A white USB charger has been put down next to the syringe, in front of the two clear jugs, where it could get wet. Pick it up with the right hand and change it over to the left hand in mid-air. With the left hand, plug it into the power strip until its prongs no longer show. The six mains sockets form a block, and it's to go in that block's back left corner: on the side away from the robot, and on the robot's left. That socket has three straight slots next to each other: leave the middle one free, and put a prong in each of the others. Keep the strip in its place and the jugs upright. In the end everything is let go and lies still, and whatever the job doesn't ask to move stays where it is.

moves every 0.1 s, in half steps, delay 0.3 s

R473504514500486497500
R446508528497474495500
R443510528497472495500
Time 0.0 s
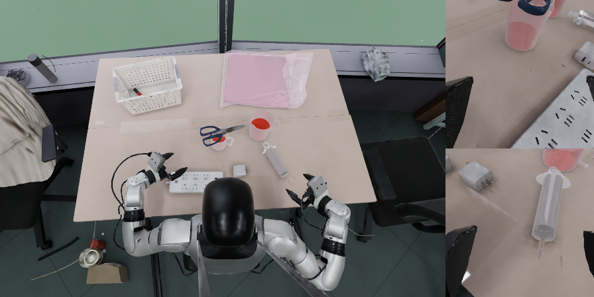C567 R569714310447548570580500560084e575696239 L462718332573532560568479429084e433708261

R441516526495470493500
R437518528495466493500
R451514521495474493500
R452518520494474495500
R443520525495468493500
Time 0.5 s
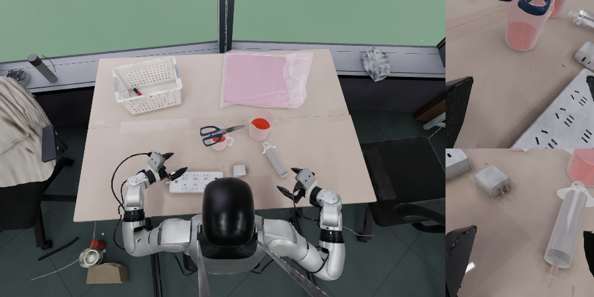C567 R558715316436551558566498575084e579696246 L462718332573532560568479429084e433708261

R433522533495458491500
R433528527492458491500
R437532523491456489500
R438536518491456489500
R463530510492472491500
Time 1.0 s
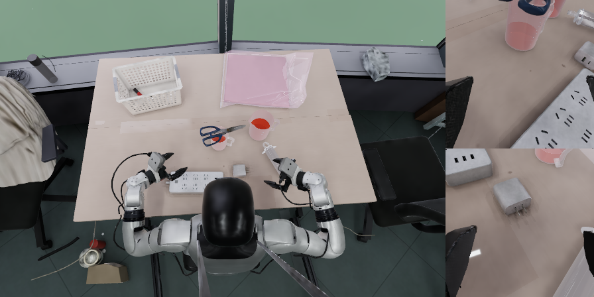C567 R544718324425556537541495591084e582696263 L462718332573532560568479429084e433708261

R468530507494476492500
R470526508495474493500
R466518516500472494500
R481516507497482495500
R486514504500486494500
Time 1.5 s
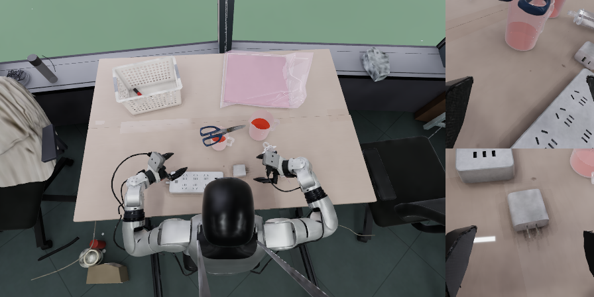C567 R533723328422560515517498599084e580697277 L462718332573532560568479429084e433708261

R486512504501486496500
R484508507503486497500
R486508507501488496500
R486506507503488497500
R488506508503488497500
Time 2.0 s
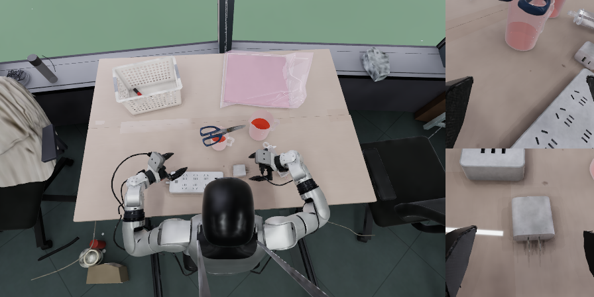C567 R529727329422563504506500600084e577699284 L462718332573532560568479429084e433708261

R488504508503488497500e495488522
R491502508503490497500e497484519
R492498504503494500500
R493494505
R495490506
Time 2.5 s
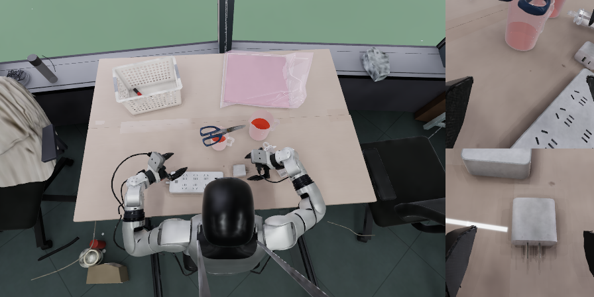C567 R527730330424565497497501600084e574700287 L462718332573532560568479429084e433708261

R498490506
R496488507
R498490506
R497494503
hold
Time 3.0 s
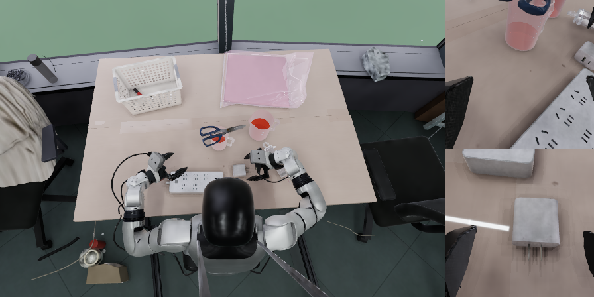C567 R526730330424565496496502600084e574699288 L462718332573532560568479429084e433708261

hold
hold
hold
R491522505
R482540509503500503500
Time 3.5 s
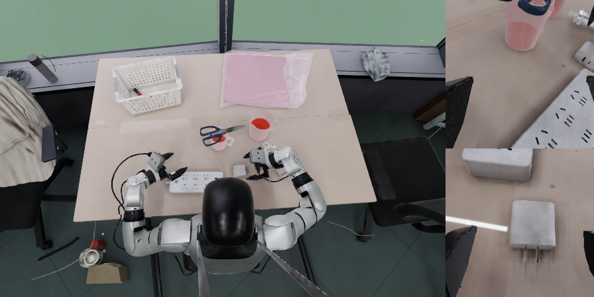C567 R526729330424565496496500600084e574699289 L462718332573532560568479429084e433708261

R485540508
R486536504500500500491
R483534499498500499491
R480532499498500499495
R484526497
R491520498
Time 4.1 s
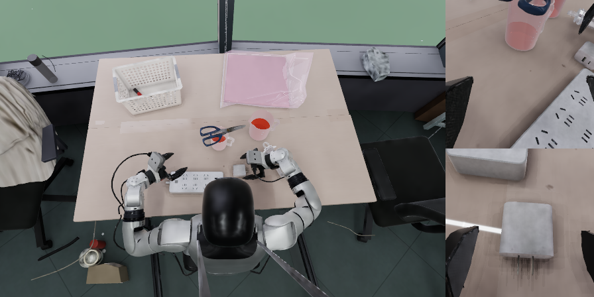C567 R522735332422563497496499600079e572701289 L462718332573532560568479429084e433708261

R491516498500500500491
R490516497498500499491
R488516495498500499495
R488518495
R487518497
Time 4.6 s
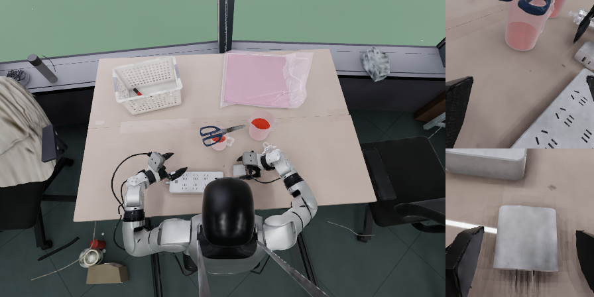C567 R519739332422563498496498600068e569704290 L462718332573532560568479429084e433708261

R491516495
R495510496500498497468
R498506496498498499468
R498506496500498500481
R497504497500500500489
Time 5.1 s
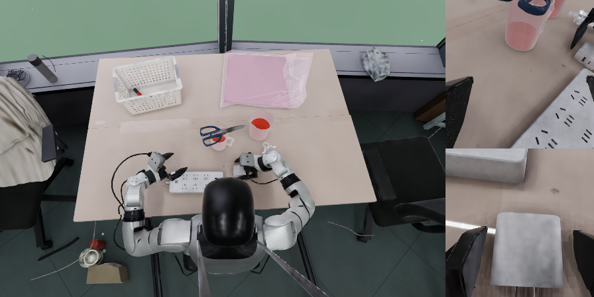C567 R517741332423563498496499600055e568705290 L462718332573532560568479429084e433708261

R497504497498500499489
R498504496498500499489
R498504496
R498504496
R500504497
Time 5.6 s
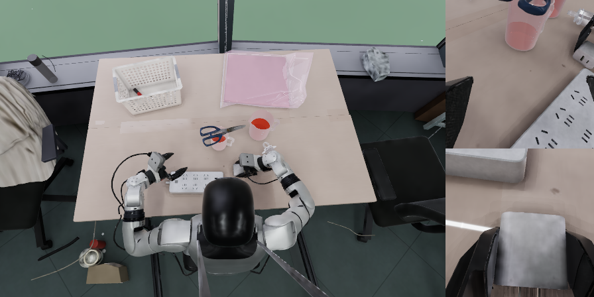C567 R517741332423563498496498600047e568705290 L462718332573532560568479429084e433708261

R500504497
R500504497
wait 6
R498472499 L503486503500500500466
R497442500502500501490 L506472502500500500466
R496442502 L506472502500500500480
R485424511515506513490 L509466502498504499500
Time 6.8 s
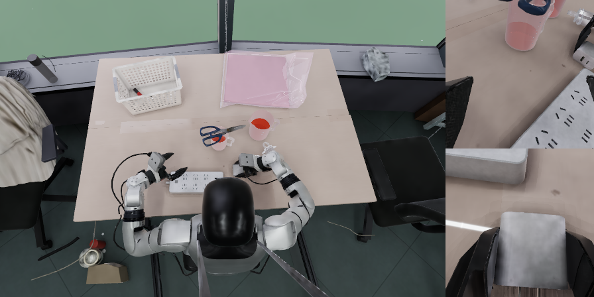C567 R517741331423564498496499600047e568705290 L462718332573532561568479430070e433708261

R480412515523512519490 L513462503498506499500
R480410515526512519490 L515462504498506499500
R474410515530514523490 L519462503494510498500
R472412515536518525490 L520458504493516499500
R466414516539520528490 L522458505490518499500
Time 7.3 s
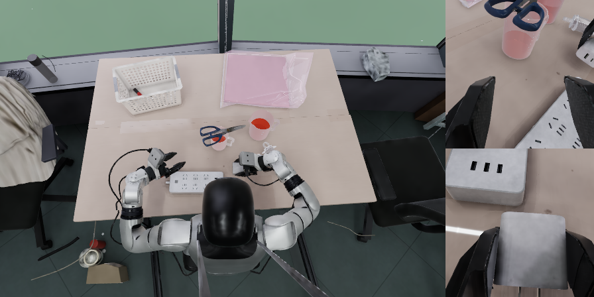C567 R515731331421561504500495600047e571703288 L464712333574533559566479428051e431706264

R465416517541520529490 L523466504486518498500
R465422517541520529490 L524468502486518498500
R467428517541520526490 L524470502486520498500
R467434517543522526490 L524472502486520498500
R467438517542522528490 L523474504486518498500
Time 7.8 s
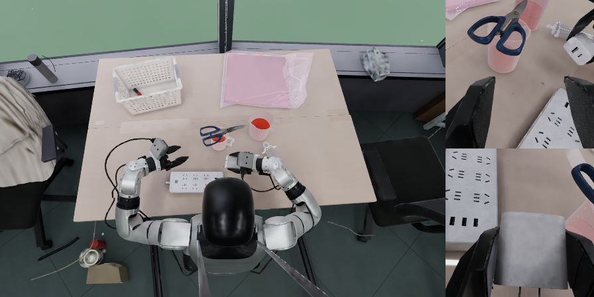C567 R508716332413540529519473594047e572706283 L469701335580536547557476421051e428699274

R467444514541520526490 L524476502486518498500
R466448513542520525490 L524478502486518498500
R467452511542520525490 L523480504487518500500
R467456509542520525490 L523482504487518500500
R471462510538518524490 L519488505489514501500
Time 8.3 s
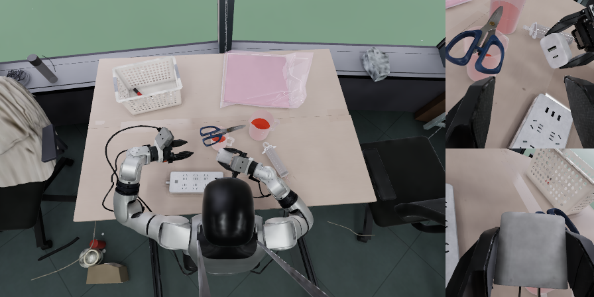C567 R501707335416513552542456579047e566713280 L475695336586539532544470416051e428692284

R475470508531514519490 L516494506489510501500
R481474505527510515490 L513496506492508501500
R486478501521506510490 L509496505494506500500
R487478500519506511490 L509496505497506500500
R486478501520506514490e474512497 L512498505496506499500
